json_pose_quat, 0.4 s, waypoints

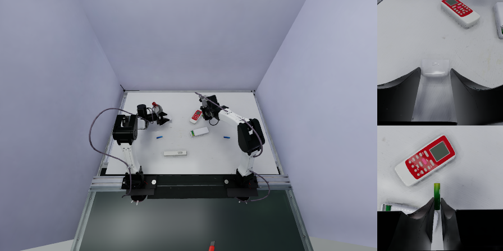R 436 -107 81, 56 31 -77, 46 -89 -2, 9. L 452 166 56, 41 -89 -21, -91 -41 -3, 48. Camera -171 21 957, 52 -1 -85, -1 -100 1
{"right": {"position": [0.436, -0.107, 0.081], "rotation": [0.088, -0.914, -0.220, -0.329], "gripper": 0.009}, "left": {"position": [0.452, 0.166, 0.056], "rotation": [0.331, 0.648, -0.430, 0.535], "gripper": 0.048}}

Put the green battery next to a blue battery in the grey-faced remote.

{"right": {"position": [0.340, -0.031, 0.079], "rotation": [0.042, -0.953, -0.144, -0.264], "gripper": 0.000}, "left": {"rotation": [0.331, 0.647, -0.430, 0.535], "gripper": 0.043}}
